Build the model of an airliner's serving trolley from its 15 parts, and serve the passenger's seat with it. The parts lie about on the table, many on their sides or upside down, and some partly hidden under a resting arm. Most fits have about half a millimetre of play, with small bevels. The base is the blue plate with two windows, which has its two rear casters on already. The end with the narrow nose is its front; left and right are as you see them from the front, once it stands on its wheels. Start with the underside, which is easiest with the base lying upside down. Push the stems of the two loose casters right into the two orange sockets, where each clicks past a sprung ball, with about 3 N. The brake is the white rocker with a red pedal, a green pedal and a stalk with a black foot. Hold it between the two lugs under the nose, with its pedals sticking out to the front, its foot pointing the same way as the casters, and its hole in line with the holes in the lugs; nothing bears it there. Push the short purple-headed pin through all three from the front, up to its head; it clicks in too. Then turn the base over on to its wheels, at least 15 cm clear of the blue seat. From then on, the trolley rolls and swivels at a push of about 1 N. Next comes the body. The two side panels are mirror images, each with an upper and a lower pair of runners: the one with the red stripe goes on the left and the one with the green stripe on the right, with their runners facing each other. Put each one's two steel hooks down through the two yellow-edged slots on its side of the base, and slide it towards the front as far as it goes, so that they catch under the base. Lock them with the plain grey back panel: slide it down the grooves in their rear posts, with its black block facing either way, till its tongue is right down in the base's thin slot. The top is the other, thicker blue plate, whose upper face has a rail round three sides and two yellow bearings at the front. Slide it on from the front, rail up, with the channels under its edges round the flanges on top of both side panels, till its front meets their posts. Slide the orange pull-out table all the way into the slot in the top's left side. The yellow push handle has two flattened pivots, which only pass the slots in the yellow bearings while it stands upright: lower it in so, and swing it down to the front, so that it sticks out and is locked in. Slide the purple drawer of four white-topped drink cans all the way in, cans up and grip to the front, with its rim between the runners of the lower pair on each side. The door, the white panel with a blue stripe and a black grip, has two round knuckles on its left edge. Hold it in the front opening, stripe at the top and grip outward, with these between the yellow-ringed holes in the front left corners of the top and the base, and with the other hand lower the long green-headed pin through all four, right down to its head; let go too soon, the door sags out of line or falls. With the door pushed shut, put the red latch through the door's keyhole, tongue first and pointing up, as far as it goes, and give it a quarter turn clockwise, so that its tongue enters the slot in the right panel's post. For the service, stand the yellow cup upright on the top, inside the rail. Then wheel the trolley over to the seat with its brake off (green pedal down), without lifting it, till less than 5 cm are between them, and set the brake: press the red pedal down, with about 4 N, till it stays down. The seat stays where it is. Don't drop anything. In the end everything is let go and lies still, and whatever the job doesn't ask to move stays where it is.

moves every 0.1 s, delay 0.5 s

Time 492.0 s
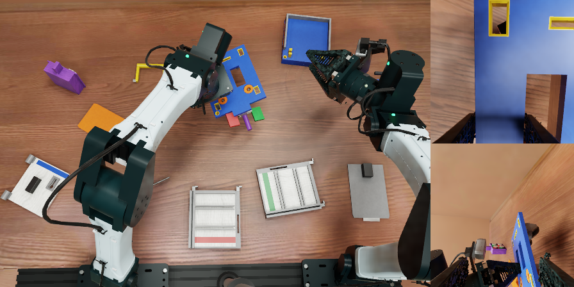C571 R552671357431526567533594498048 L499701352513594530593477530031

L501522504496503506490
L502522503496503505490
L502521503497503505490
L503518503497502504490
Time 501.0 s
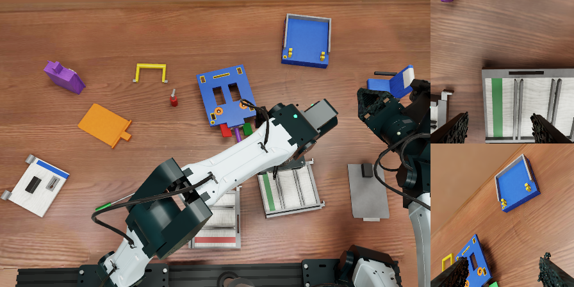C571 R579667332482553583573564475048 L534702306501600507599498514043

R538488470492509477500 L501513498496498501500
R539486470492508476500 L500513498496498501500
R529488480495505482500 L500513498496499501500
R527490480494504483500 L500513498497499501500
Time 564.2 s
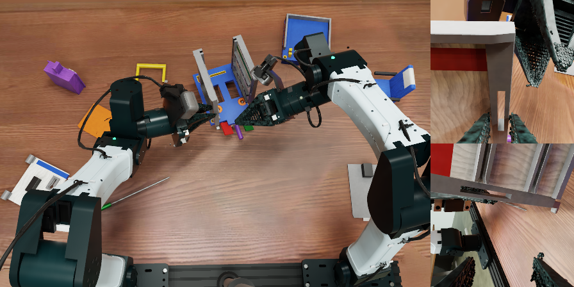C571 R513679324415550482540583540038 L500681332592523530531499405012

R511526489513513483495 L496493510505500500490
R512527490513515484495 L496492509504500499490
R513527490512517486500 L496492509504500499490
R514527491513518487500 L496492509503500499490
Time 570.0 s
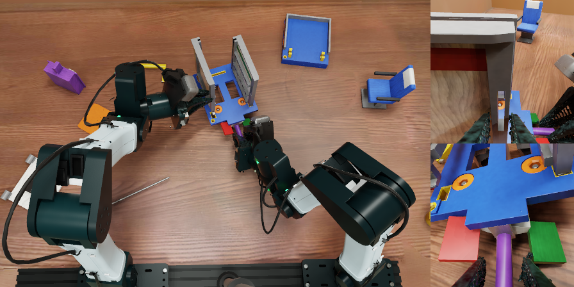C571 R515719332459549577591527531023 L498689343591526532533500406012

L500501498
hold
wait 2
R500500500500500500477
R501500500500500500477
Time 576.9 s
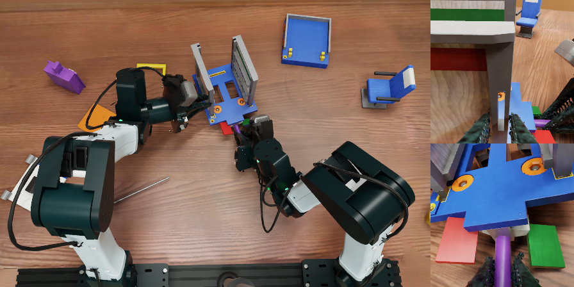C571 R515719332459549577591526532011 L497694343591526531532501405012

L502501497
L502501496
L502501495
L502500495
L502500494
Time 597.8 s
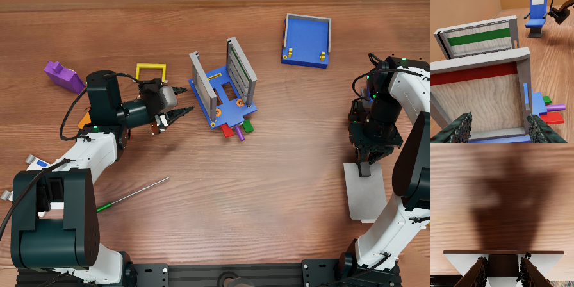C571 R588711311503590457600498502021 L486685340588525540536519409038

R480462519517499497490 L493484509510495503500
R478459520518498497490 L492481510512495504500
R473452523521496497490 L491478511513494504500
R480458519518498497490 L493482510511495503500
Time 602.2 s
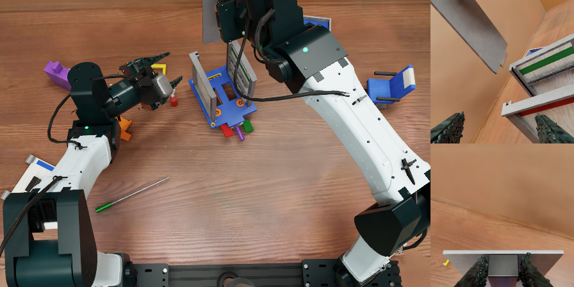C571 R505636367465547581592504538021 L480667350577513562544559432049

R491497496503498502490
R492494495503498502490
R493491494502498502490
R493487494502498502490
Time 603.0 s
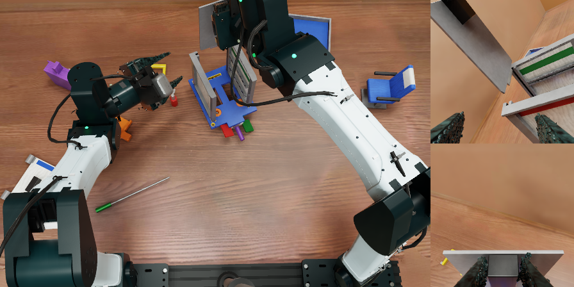C571 R503643369464547580592504539021 L480667350577513562544559432049

R496486496502499502490
R499486497503500502490
R501486498503500502490
R501487499
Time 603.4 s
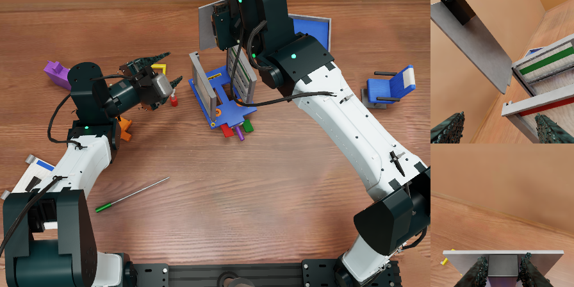C571 R503643369463547580592504540021 L480667350577513562544559432049

R501488499
R500490499
R500492500
R500494500
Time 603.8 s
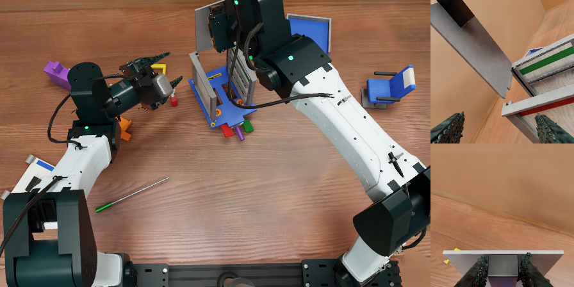C571 R501643368462547580591504541021 L480667350577513562544559432049

R500497500
hold
hold
hold
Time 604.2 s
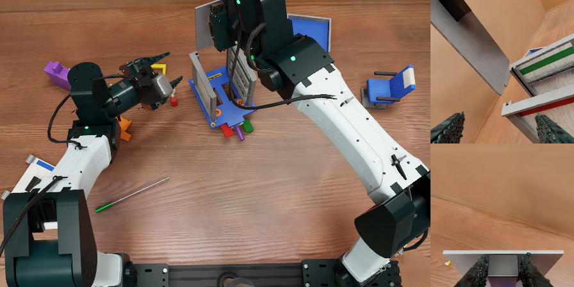C571 R501641368462545580591504541021 L480667350577513562544559432049

hold
R499503500
R498506500
R498510499499500501490
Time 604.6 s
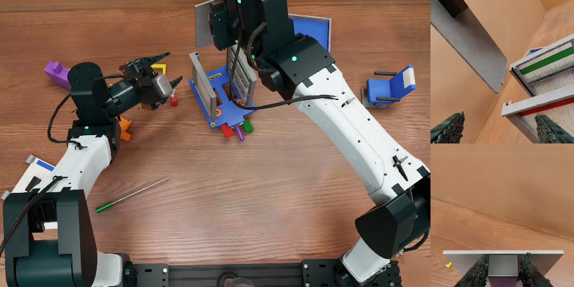C571 R501640368461544581591504541021 L480667350577513562544559432049

R499513499
R501519498496500499490
R501525498495500498490
R501526498495500498490
R501523498495500499490
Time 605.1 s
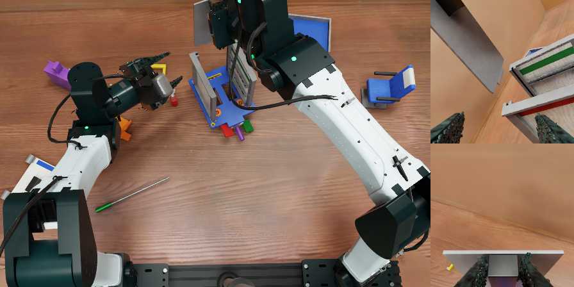C571 R501639368461542582591505541021 L480667350577513562544559432049

R501520498496500499490
R501519498496501499490
R502519498496501498490
R502519498496501498490
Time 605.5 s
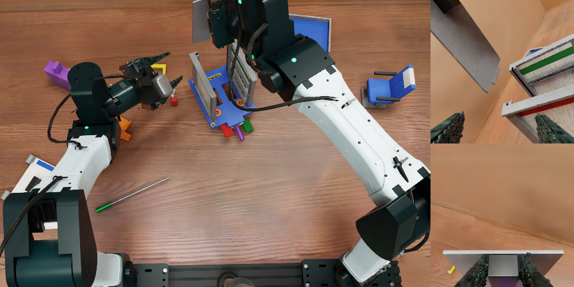C571 R501638368460541582591505542021 L480667350577513562544559432049

R501516499496500499490
R501510500
R500505500
R501505501
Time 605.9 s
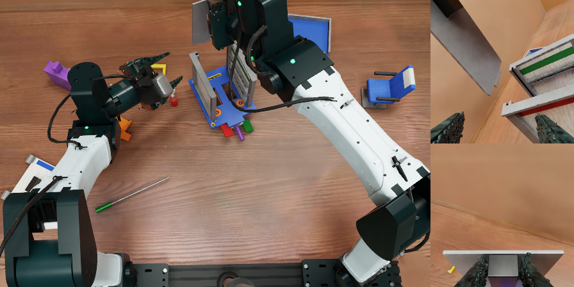C571 R500640368460541582591505542021 L480667350577513562544559432049

R501504501
R501503501
R501502501
R501502501
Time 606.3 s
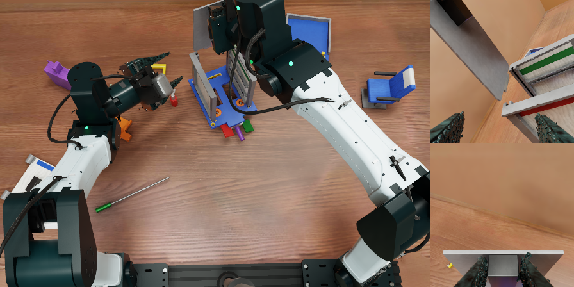C571 R501643367460544581591506541021 L480667350577513562544559432049

R501502501
R500502501
hold
hold
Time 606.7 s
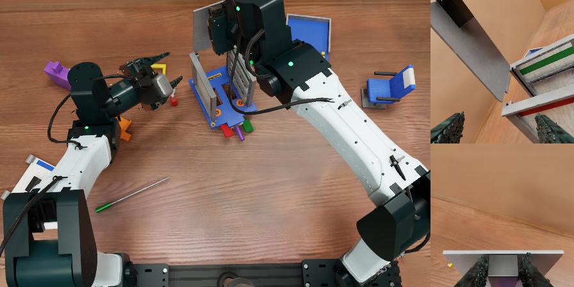C571 R501643367460544581591506542021 L480667350577513562544559432049

R502502502500501499490
R503503502
R503503502
R501503501
R501502501
R501502501
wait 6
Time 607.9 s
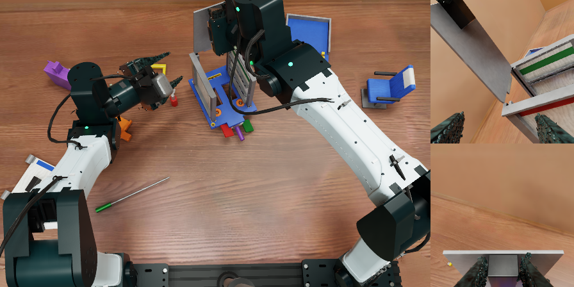C571 R501644367460545580591506542021 L480667350577513562544559432049

R501499502
R501499502
R501499502
R501499502
R501499502
R501499502
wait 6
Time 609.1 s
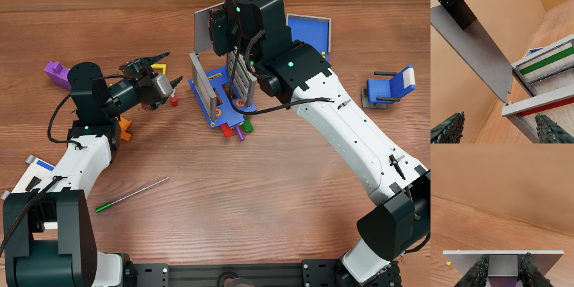C571 R501644367461545580591506541021 L480667350577513562544559432049

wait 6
R500501501
R500502500
R499503500
R499504500
R499504500
R500505500
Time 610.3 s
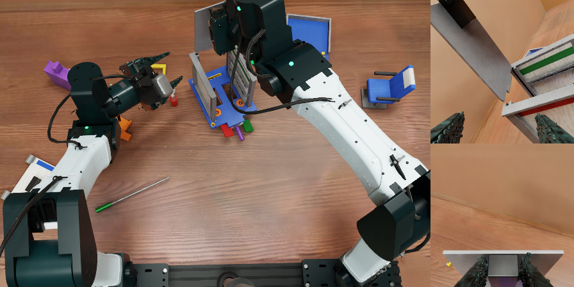C571 R501644367461544581591506541021 L480667350577513562544559432049

R499506499
R500507499
R500508499
R500509499
R500510499
R500510499
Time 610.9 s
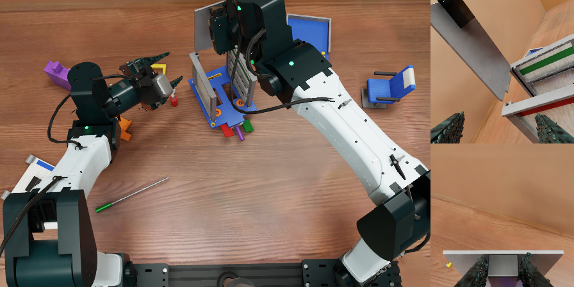C571 R501643368461544581591506541021 L480667350577513562544559432049

R500511498
R500511498
R500508499
R500504499
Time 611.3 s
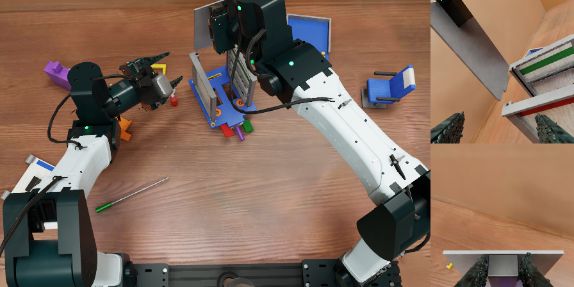C571 R501643368460543581591506541021 L480667350577513562544559432049

R500503499
R500503499
R500503499
R500503499
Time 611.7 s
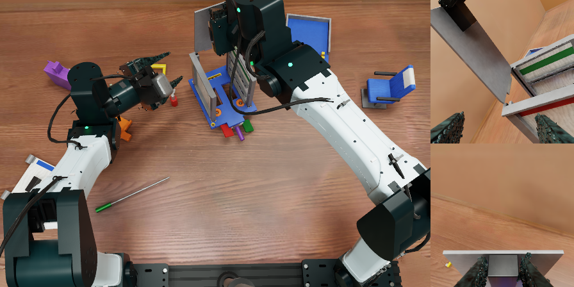C571 R501645368461544581591506541021 L480667350577513562544559432049

R500503499
R500503499
R500503499
R500503499
R500502499
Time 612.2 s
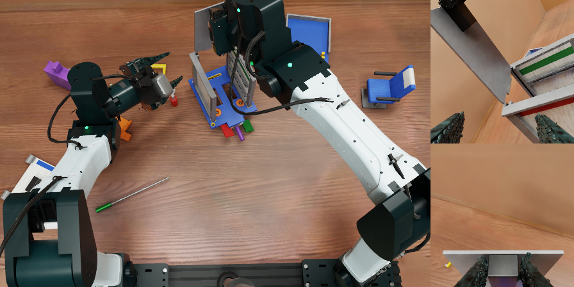C571 R501645368461544581591505541021 L480667350577513562544559432049

R500503499
R500502499
R500496499
R500491498
R500490498
R500489499
R499492500
R499495500
R499495500
R499495500
R499495500
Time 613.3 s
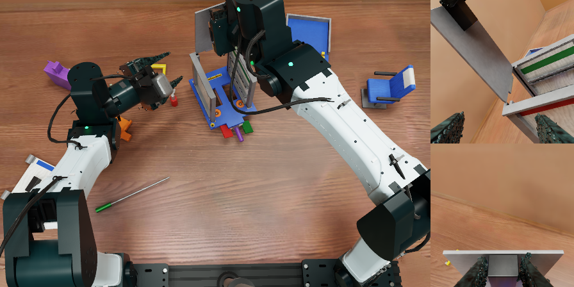C571 R501645367461545580591505542021 L480667350577513562544559432049

R499495500
R499495500
R499495500
R499495500
R499495500
R499495500
R500495500
R500495500
R499495500
R499495500
R500495501
R500496501
R499496501
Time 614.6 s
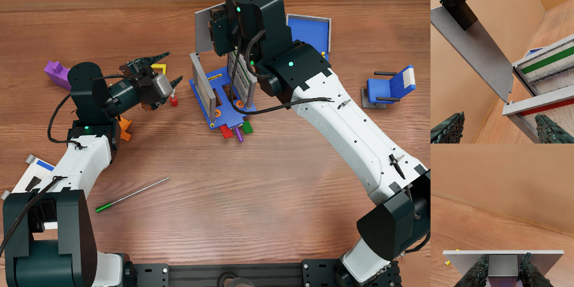C571 R501645367461545580591505542021 L480667350577513562544559432049

R499496501
R500496501
R500496501
R499497501
R499497501
R500497501
R500497501
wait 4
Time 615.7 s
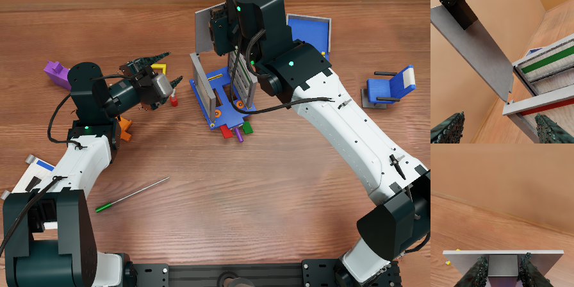C571 R501644367461545580591505541021 L480667350577513562544559432049

R500500499500501499490
R499501498
R501501498500502499490
R502502498500503499490
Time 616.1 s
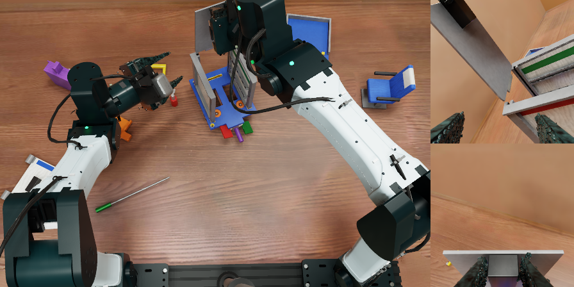C571 R501644367461545580591505541021 L480667350577513562544559432049

R502502498500503499490
R502502498
R501502498
R501502497
R501502497
R501503498
R501503498
R501502498
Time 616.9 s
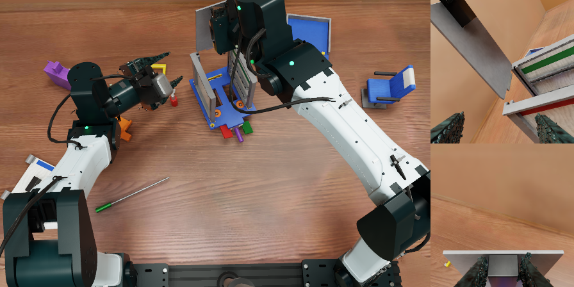C571 R502644368462545581591505540021 L480667350577513562544559432049

R501503498
R501502498
hold
R501498499
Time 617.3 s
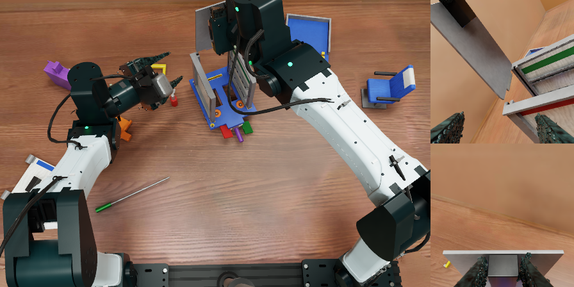C571 R502644367463544582592505539021 L480667350577513562544559432049

R501498499
R500497499
R500496499
R500496499
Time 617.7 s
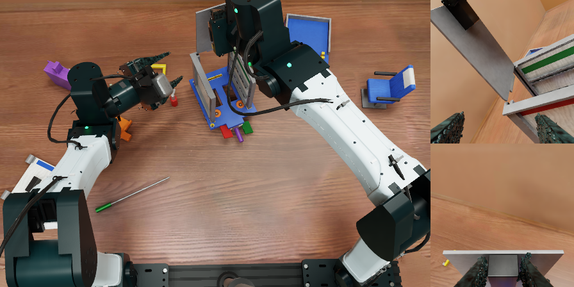C571 R502645367464545581592504539021 L480667350577513562544559432049

R500496499
R500497499
R500497499
R500497499
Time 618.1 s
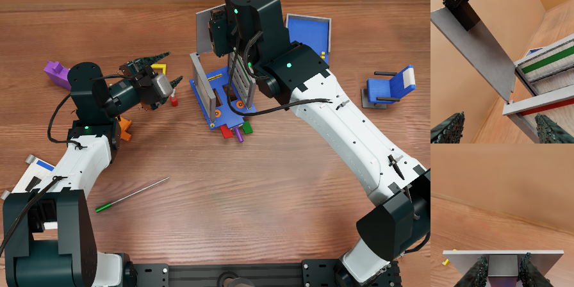C571 R502645367464546581592504539021 L480667350577513562544559432049

R500499500
hold
R500502500
R500503500
R500503500
R500503500
R500502500
R500503500
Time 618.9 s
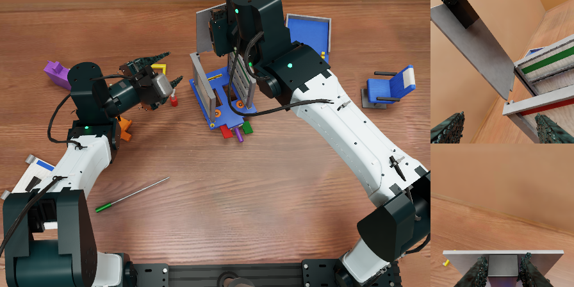C571 R502644367464545582592505539021 L480667350577513562544559432049

R500503500
R500502500
hold
hold
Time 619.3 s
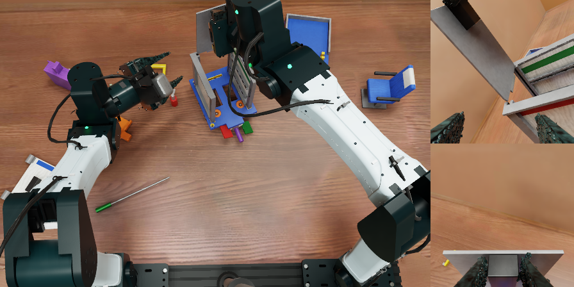C571 R502645367464545582592505539021 L480667350577513562544559432049

hold
hold
R500500500
hold
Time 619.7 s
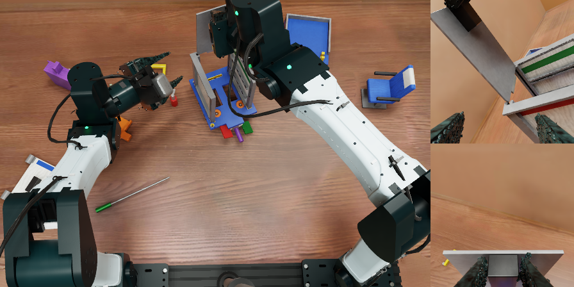C571 R502646367464545582592505539021 L480667350577513562544559432049

R500502500
R500503500
R500503500
R500503500
R500504500
R500504500
R500504500
R500502500
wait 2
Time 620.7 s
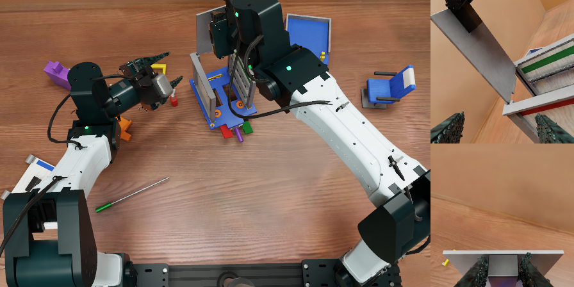C571 R502646367463545582592505539021 L480667350577513562544559432049

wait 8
R499501500500500499509
R498501500
R498501499501500498500
R497500499
R496501499501501497500
R497500499501501496500
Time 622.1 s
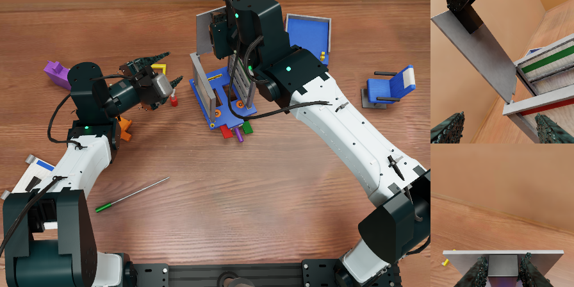C571 R502646367463545582592505539021 L480667350577513562544559432049

R498500500501501496500
R500499502501501497500
R500497503
R500497503
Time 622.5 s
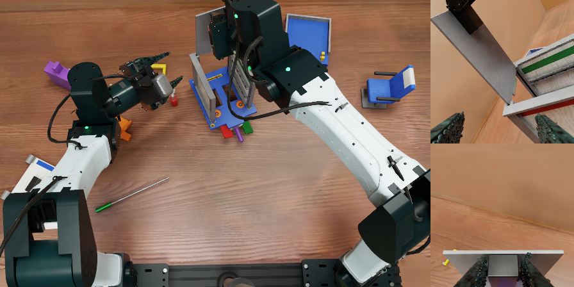C571 R501646367463545582592505539022 L480667350577513562544559432049

R500497503
R500496503
R499498503
R499500503
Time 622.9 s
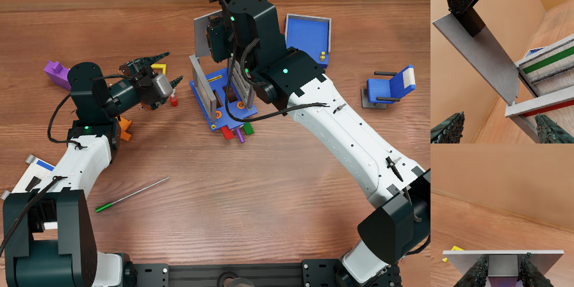C571 R501647366464546581592503539022 L480667350577513562544559432049

R498503503
R498505503
R498506503
R499508503
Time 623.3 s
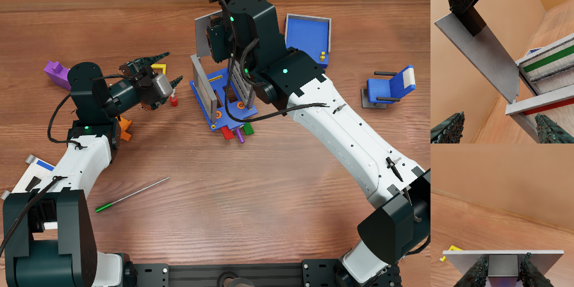C571 R501647366465546582592501539022 L480667350577513562544559432049

R499511502
R499513502
R499516501
R500519501
R500520500
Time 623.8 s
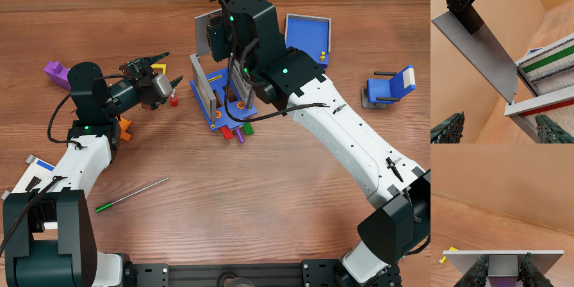C571 R501646366465545582592501539022 L480667350577513562544559432049

R500521500
R500522499
R500521500
R500521500
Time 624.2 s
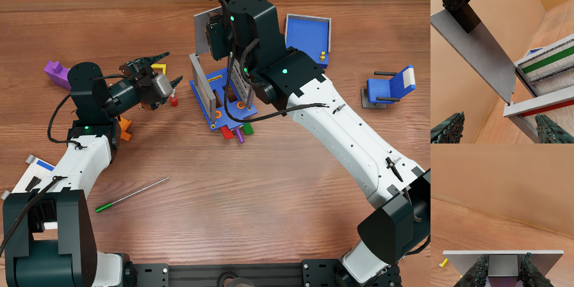C571 R501646366465543583592501538022 L480667350577513562544559432049

R500521500
R500519499
R500518499
R500517499
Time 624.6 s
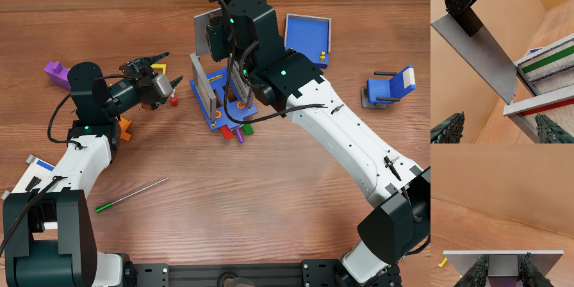C571 R501647367465543583592501538022 L480667350577513562544559432049

R500516499
R500516499
R500513500
R500509500
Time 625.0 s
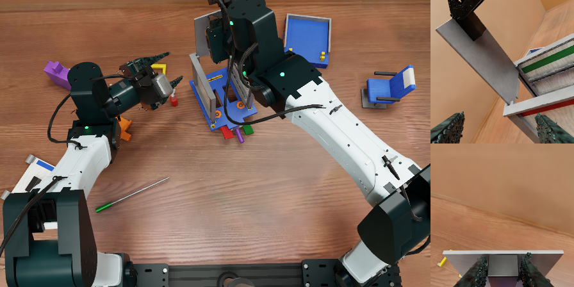C571 R501648367465543583592501538022 L480667350577513562544559433049

R500506500
R499504500
R499503501
R499502501
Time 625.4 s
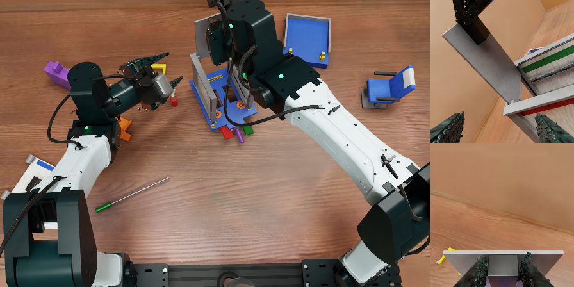C571 R501651366465544583592501538022 L480667350577513562544559433049

R499502501
R499502501
R499502500
hold
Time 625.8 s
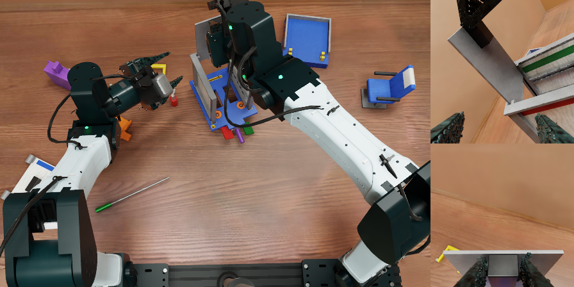C571 R501652366465545582592501538022 L480667350577513562544559433049

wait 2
R500502500
R500504500
R500507500
R500508499
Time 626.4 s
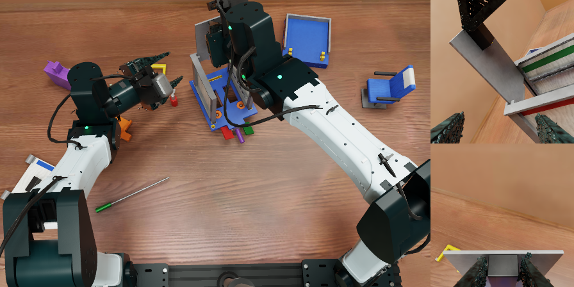C571 R501652366466545582592501538022 L480667350577513562544559433049

R500509499
R500508499
R500508499
R500507499
R500508499
R500508499
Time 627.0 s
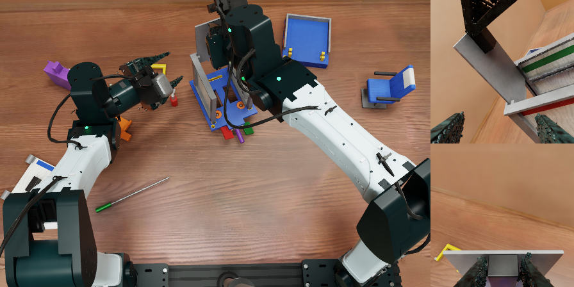C571 R501654366466545582592501538022 L480667350577513562544559433049

R500508499
R500508499
R501508500
R501508500
